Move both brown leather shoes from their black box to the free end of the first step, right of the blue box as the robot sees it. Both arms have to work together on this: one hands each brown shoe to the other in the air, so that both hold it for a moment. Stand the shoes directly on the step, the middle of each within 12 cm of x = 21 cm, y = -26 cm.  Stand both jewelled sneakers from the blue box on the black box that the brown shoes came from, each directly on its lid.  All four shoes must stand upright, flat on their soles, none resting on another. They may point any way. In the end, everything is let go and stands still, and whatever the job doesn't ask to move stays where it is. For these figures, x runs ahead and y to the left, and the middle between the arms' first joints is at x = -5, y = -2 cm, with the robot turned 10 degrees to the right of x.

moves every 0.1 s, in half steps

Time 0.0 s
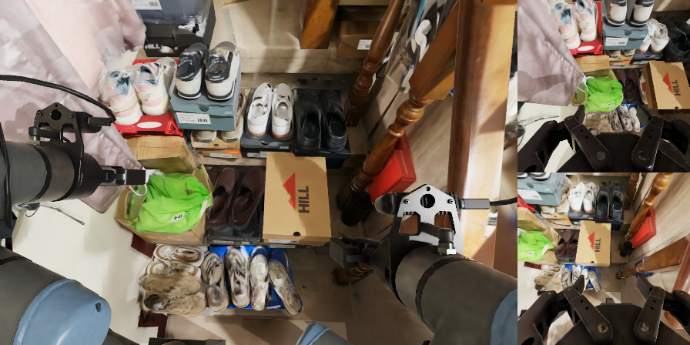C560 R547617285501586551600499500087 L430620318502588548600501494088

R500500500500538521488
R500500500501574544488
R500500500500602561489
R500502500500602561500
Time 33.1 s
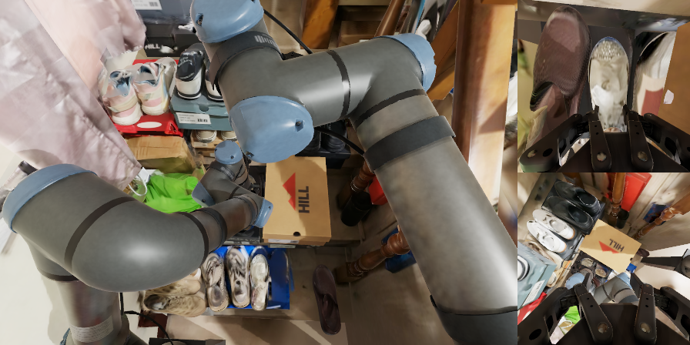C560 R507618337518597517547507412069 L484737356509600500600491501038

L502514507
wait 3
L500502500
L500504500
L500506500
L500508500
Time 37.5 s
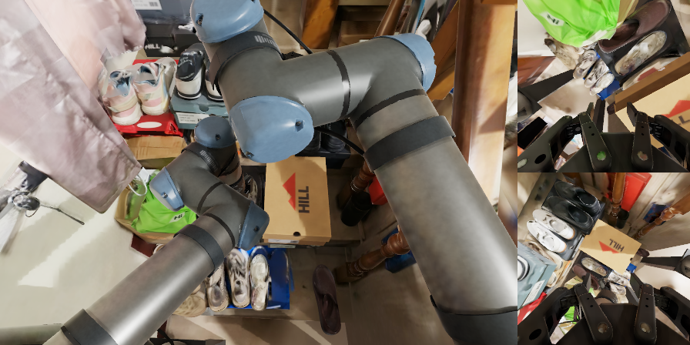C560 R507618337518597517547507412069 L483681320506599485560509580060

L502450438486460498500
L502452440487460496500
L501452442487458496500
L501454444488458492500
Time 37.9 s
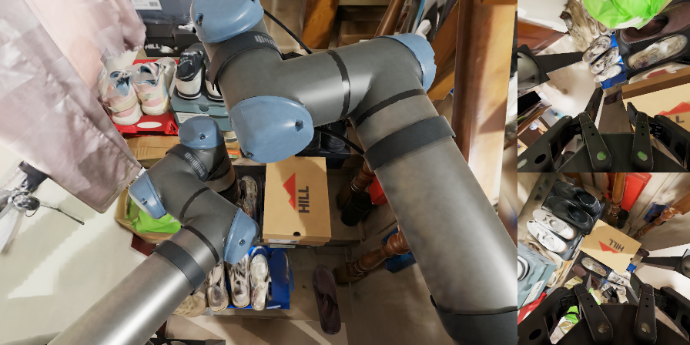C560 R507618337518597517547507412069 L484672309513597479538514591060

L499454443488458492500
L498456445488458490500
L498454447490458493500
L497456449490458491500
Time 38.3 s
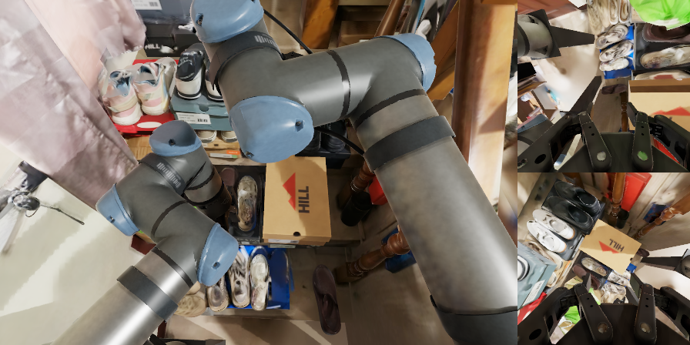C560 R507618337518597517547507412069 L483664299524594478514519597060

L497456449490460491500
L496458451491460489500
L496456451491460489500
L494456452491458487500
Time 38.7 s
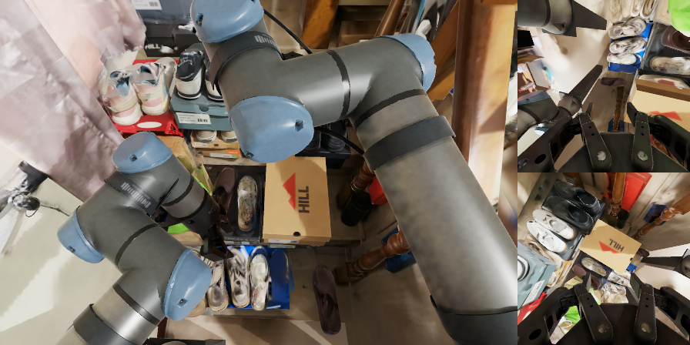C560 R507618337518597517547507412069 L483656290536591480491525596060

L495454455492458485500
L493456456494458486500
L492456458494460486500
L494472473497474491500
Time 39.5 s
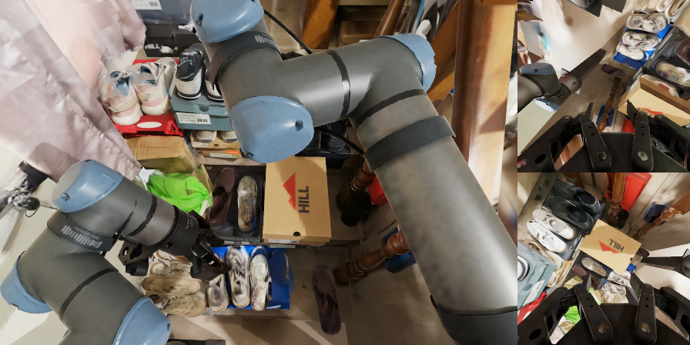C560 R507618337518597517547507412069 L482647282549586488468531589060

hold
R491524510497496501500
R469592534489488503500
R437688560477476507500
R416776568465466510500
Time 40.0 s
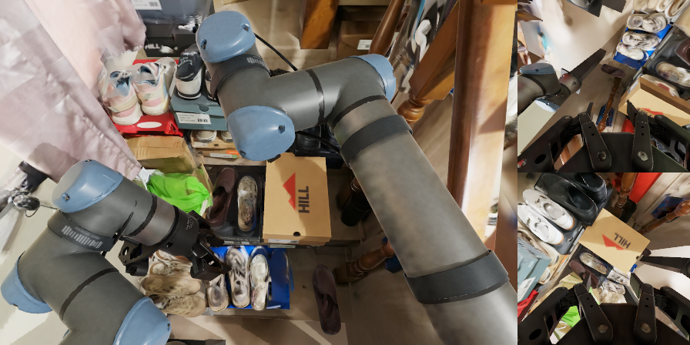C560 R500639344515598510555500416069 L482647282549586488468531590060

R440698540474474509500
R441722522474472511500
R443746501472470515500
R451722497476474511500
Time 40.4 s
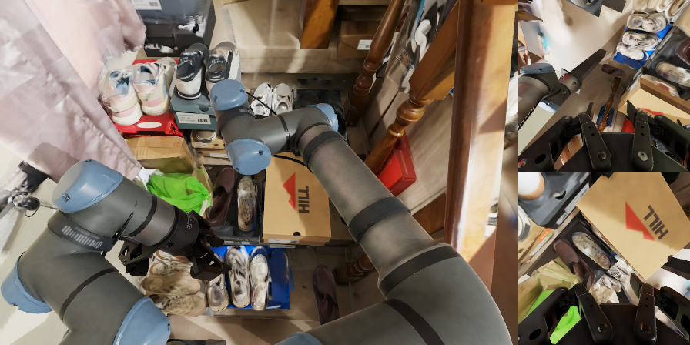C560 R489682348507600494570491429069 L482647282549586488468531590060

R463692478478476510500
R470666470480480511500
R471672466480480511500
R487576481492492506500
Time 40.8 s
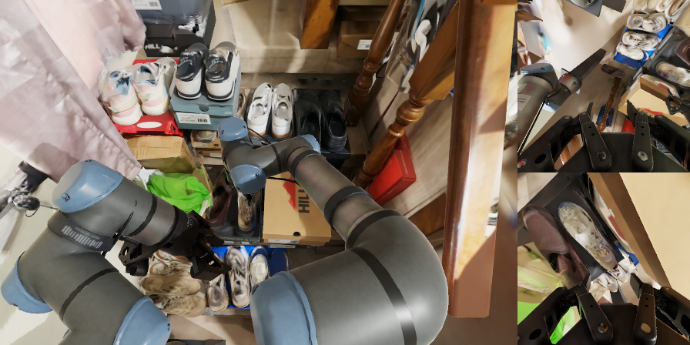C560 R484711343502599483578488438069 L482647282549586488468531590060

R497520495
hold
hold
hold
R488510513503494505500
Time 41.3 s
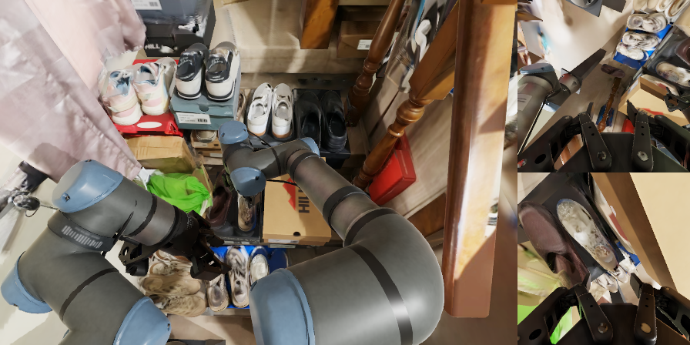C560 R484712343502599483579488439069 L482647282549586488468531590060

R462536549510480514500
R430570591519462527500
R407594620529446534500
R402600622534442533500
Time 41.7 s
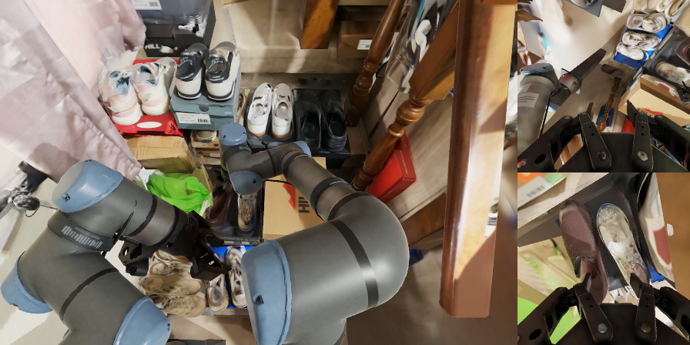C560 R474722356491599493589505455069 L482647282549586488468531590060

R414588603534448527500
R440560567522464517500
R472530529510482509500
R492510506501494503500
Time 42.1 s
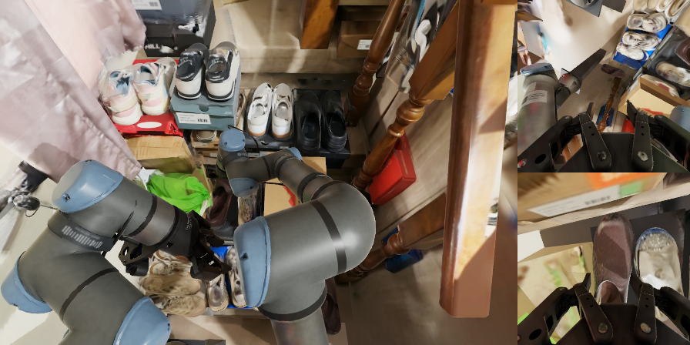C560 R462734371478597504596523481069 L482647282549586488468531590060

hold
hold
hold
R497514497
R492524498
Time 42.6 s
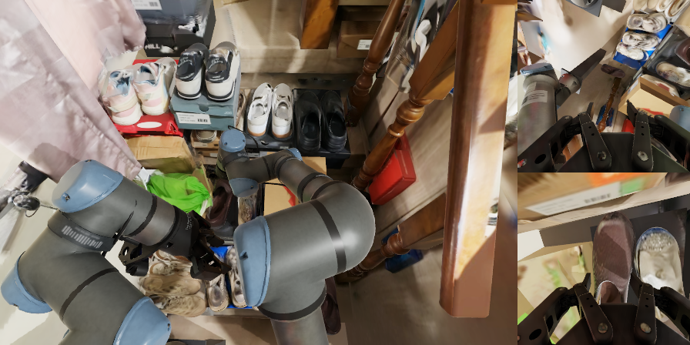C560 R461735370478597504596523482069 L482647282549586488468531590060

R492522498499500497500
R494520500
R496520501
R496524501
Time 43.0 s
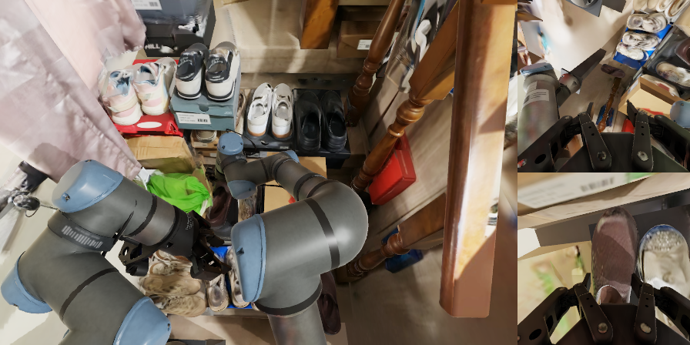C560 R460739370479598503596522481069 L482647282549586488468531590060

R497514501
R499512502
R499512502499500496500
R501516503
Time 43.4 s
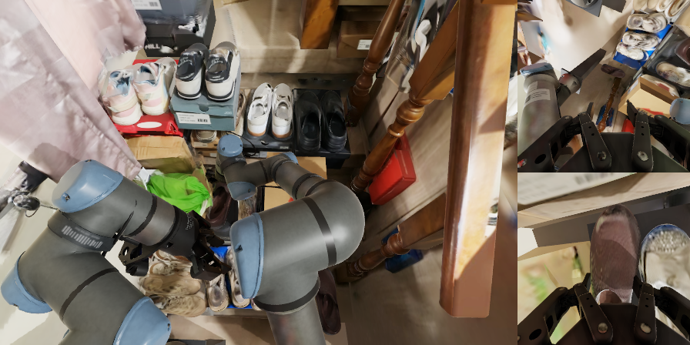C560 R460741370480598503596521482069 L482647282549586488468531590060

R500516500498500493500
R503512499
R500510500
R502510501501500496500
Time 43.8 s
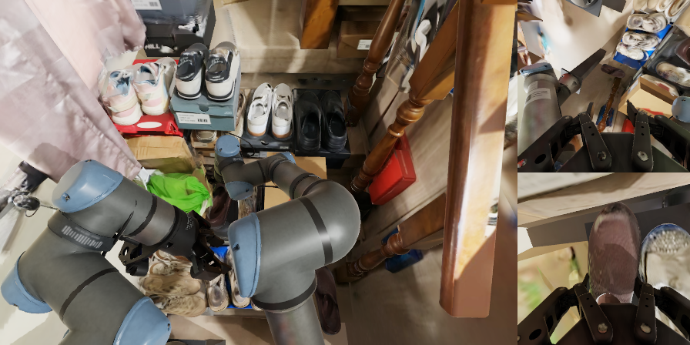C560 R460743370482598502597518482069 L482647282549586488468531590060

R502512501
R502510501499500496500
R500508500
R500508500499502496500
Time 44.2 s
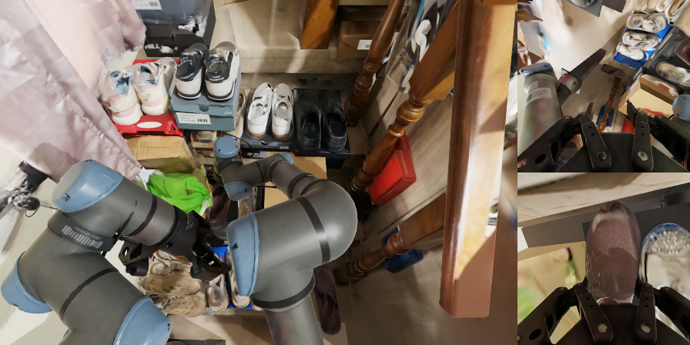C560 R461745370484599502597516482069 L482647282549586488468531590060

R500508500
R499508502
R499506502499500497500
R501506503
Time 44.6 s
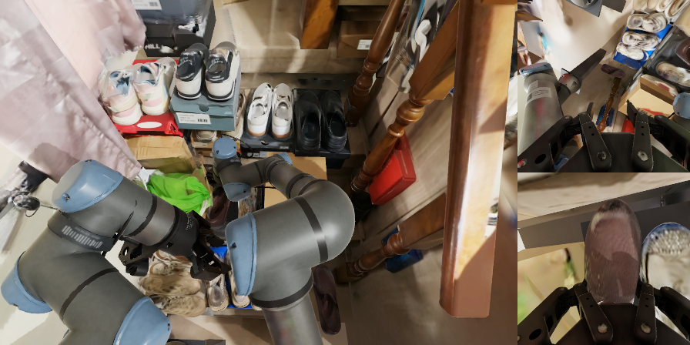C560 R461746370486599502597514481069 L482647282549586488468531590060

R502506501
R503508499
R500506500501500498500
R500506500
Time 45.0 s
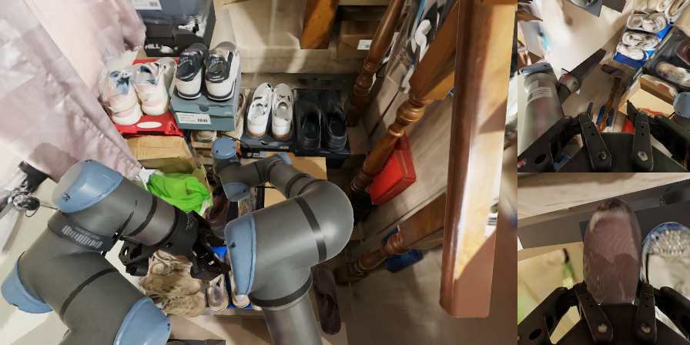C560 R461747370487599502597513481069 L482647282549586488468531590060

R500506500
R502506501499500497500
R502506501
R502508501
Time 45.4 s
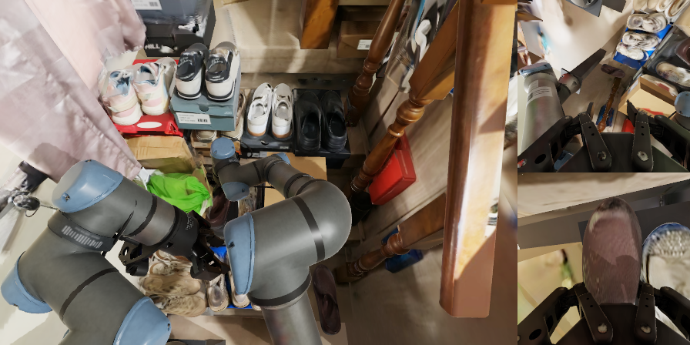C560 R461748370488599502597512481069 L482647282549586488468531590060

R501506498501500498500
R500506500
hold
hold
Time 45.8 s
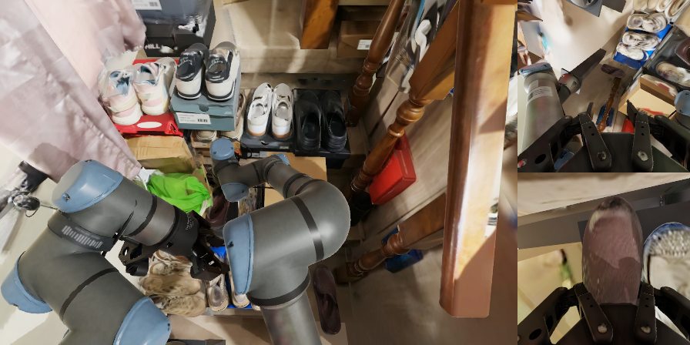C560 R461749370489599502598511481069 L482647282549586488468531590060

hold
R501500498498500499460 L500500500500500500527
R501500498498500499460 L500500500500500500527
R501500498500500500460 L500500500500500500527
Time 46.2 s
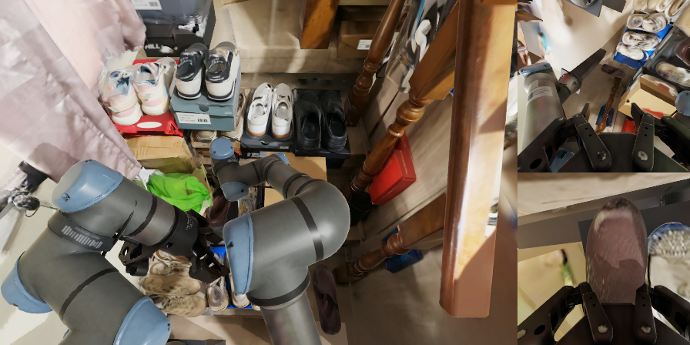C560 R461749370489599501598511481057 L482647282549586488468531590078

R503502499500500500460 L500500500500500500515
R502500501500500500460
R503500499498500499460
hold
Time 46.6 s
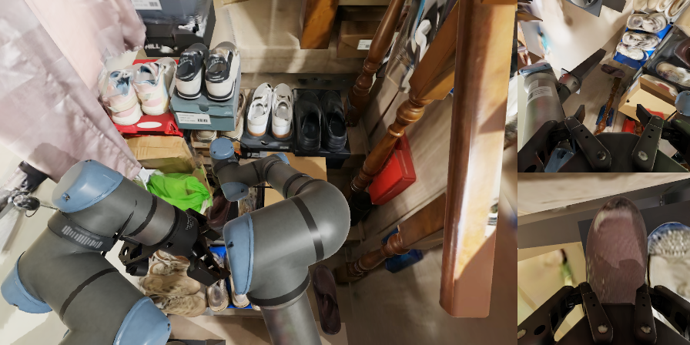C560 R461748370489599501598511481057 L482647282549586488468531590087

hold
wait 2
R500494500
R500486500
R507472477
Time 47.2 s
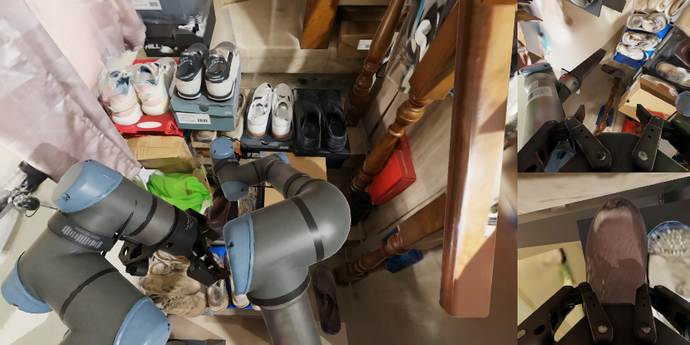C560 R461748369489599500598511481057 L482647282549586488468531590087

R513458458
R524434457500488508490
R526416477499474516490
R536396480497466522490
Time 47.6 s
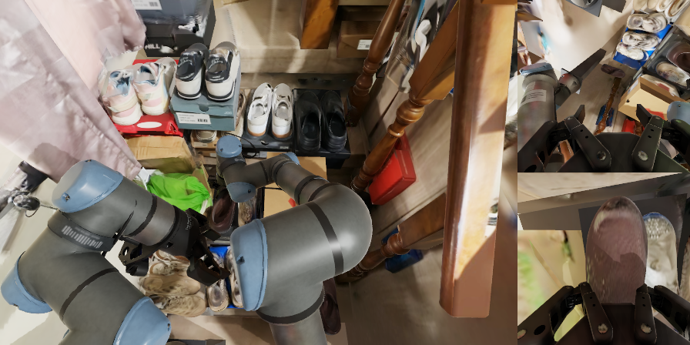C560 R466737363484599498598516490057 L482647282549586488468531590087

R539390468496468520490
R544390453498480512490
R546394445503486505490
R548402433508500496490
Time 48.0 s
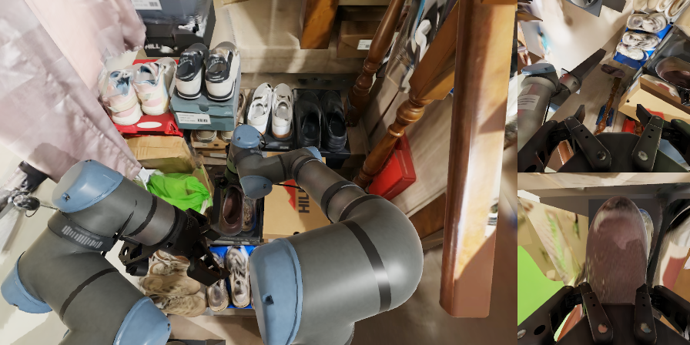C560 R474719354478597495597523503057 L482647282549586488468531590087

R550406427511506491490
R551414422512520487490
R554418420513526485490
R554424427511534485490
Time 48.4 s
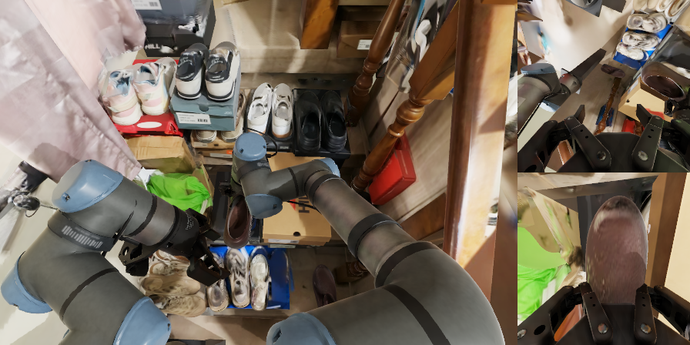C560 R483704340486599503599514492057 L482647282549586488468531590087

R553430430509538484490
R549440442504540487490
R548446448504542489490
R544454459500542492490
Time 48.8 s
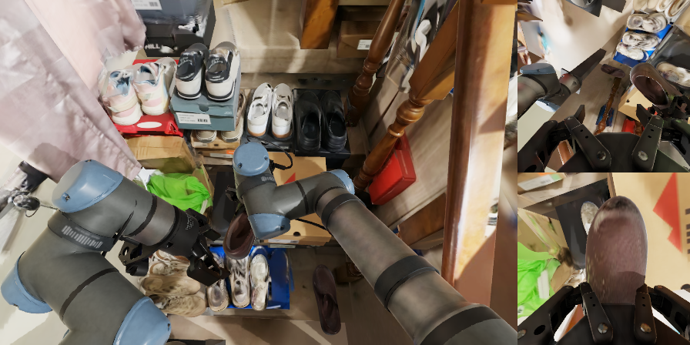C560 R493694330496600508594507468057 L482647282549586488468531590087

R541456462502544494490
R537462469499542497490
R536464471500544500490
R533466475498542499490
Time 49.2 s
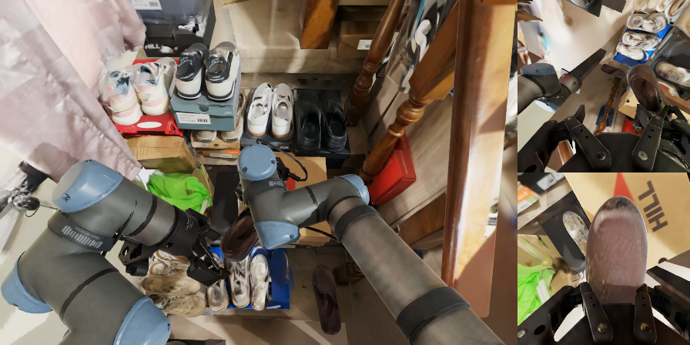C560 R499687324500600507583504444057 L482647282549586488468531590087

R533468475499544502490
R530470478499542502490
R529470482501544503490
R524472482499542502490
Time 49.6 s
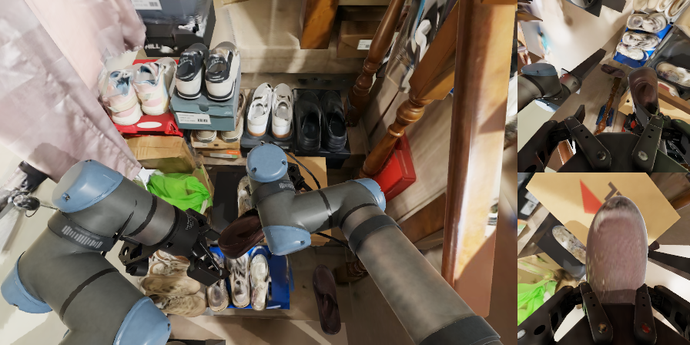C560 R505682320501600507564504424057 L482647282549586488468531590087

R526474483499544504490
R526476483501542504490
R524476484501544504490
R523478486503542505490
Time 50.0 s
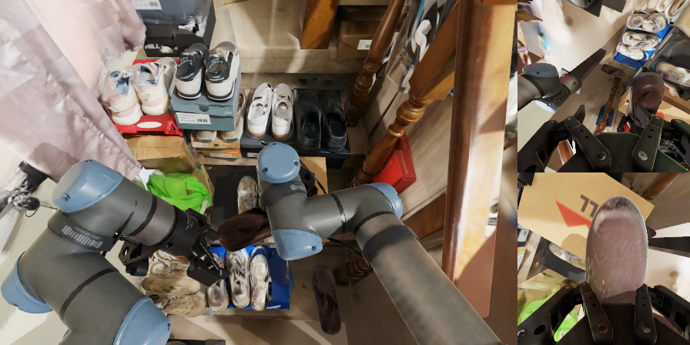C560 R509679317500600506542505409057 L482647282549586488468531590087

R523478486501544504490
R521478486503542505490
R519480487503544505490
R513486493503528503490
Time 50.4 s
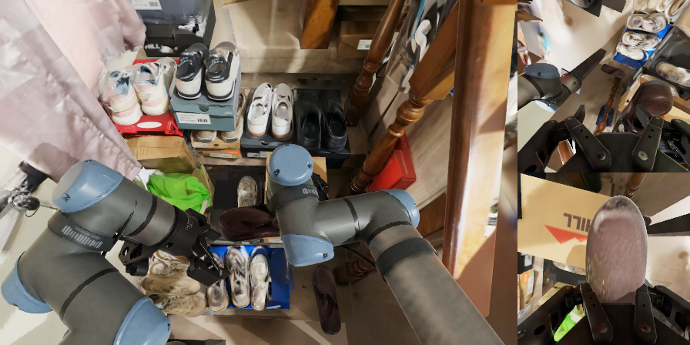C560 R513675314499600507516507402057 L482647282549586488468531590087

R505494497502512501490
hold
hold
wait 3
L505502516503504503500
